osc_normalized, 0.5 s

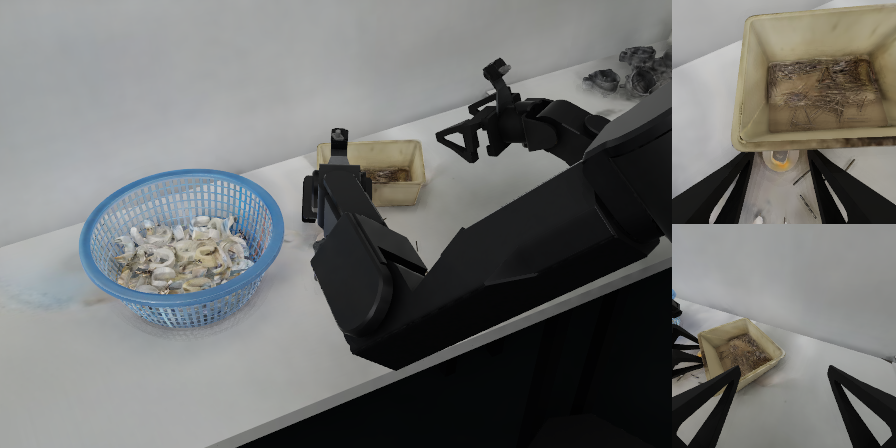R 445 -225 113, 94 1 -35, 1 -100 1, 99. L 539 -22 14, 41 -49 -77, -79 -61 -4, 59. Camera -98 795 839, 48 -61 -64, -79 -62 0

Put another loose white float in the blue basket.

[0.000, 0.000, 0.000, 0.000, 0.000, 0.000, -0.98, -0.005, -0.015, -0.009, 0.012, 0.008, -0.019, 0.72]
